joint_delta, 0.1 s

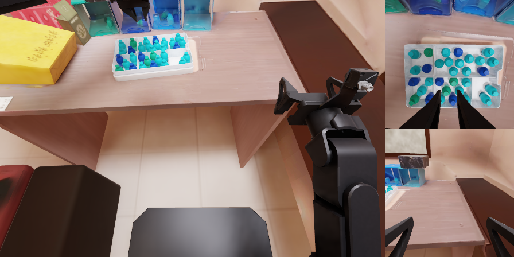R joints 10 5 -1 -130 -3 -2 32, 494 -224 123, 100 -2 -4, -2 -100 2, 99. L joints 90 -24 -93 73 96 59 -63, 728 170 145, 34 5 -94, 17 -99 0, 22. Torso joints 140. Base. Camera 221 23 400, 50 1 -87, 0 -100 -1

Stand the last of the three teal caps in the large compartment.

L503494500514500509500501
